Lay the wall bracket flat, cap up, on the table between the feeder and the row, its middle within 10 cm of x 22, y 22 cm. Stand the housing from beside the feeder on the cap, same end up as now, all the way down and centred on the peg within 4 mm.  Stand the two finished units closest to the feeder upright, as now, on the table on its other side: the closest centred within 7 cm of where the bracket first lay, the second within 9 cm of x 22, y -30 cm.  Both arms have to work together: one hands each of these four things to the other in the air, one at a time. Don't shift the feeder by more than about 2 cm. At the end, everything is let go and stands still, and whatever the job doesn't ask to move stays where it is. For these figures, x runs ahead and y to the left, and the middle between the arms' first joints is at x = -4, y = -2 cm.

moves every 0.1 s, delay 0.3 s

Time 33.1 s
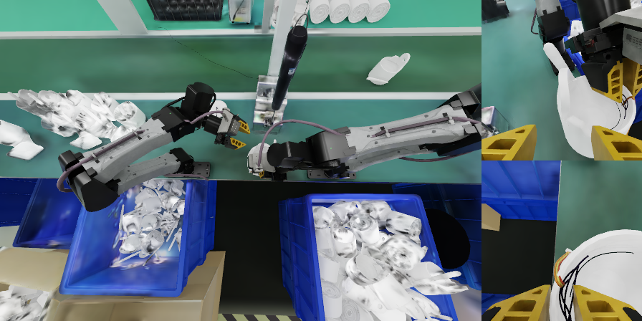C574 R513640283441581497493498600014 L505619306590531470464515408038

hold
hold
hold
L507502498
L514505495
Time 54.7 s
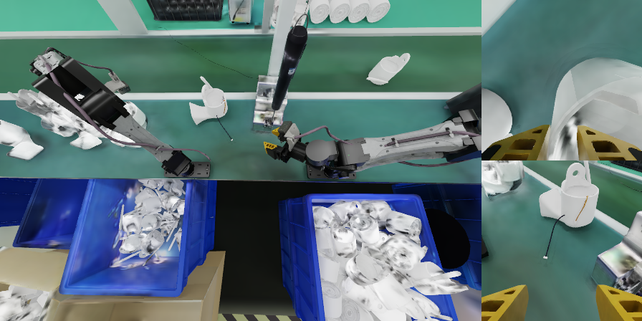C574 R522629313422530555556496582056 L369647357515598514573498431017

R477477493502484489500 L502480512500500500484
R477478492503484488500 L507468515
R478478492503483488500 L511458517502500502490
R478478491504483489500 L519458512503500503490
R478478492504483489500 L526463508503500503490
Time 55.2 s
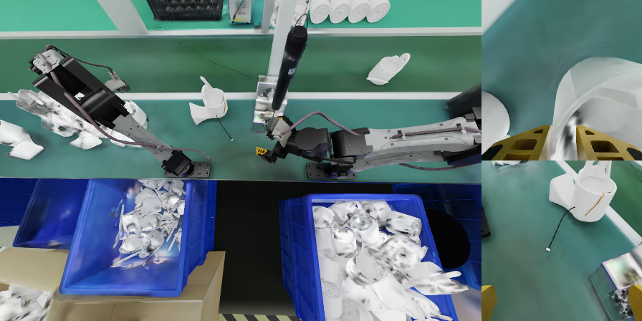C574 R516626312423545546543483589093 L370646358518598512572495431016

R478479491504483489500 L534465502502500503490
R478480492504483489500 L539462496503500503490
R478481492504483490500 L542464491503499503490
R478482492504483490500 L543469489502499503490
R479483492504482490500 L544474488502499503490
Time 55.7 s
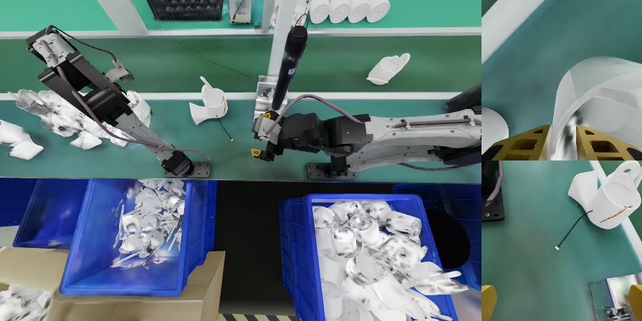C574 R509621310426558534522473594093 L380637362520597509571491430016

R479483492504482490500 L543476487502499503490
R479484493504482491500 L542476485502499503490
R479485493504482491500 L542476485502499503490
R484488494503486495500 L528480488502499503490
R484489494503486495500 L528481489503499503490
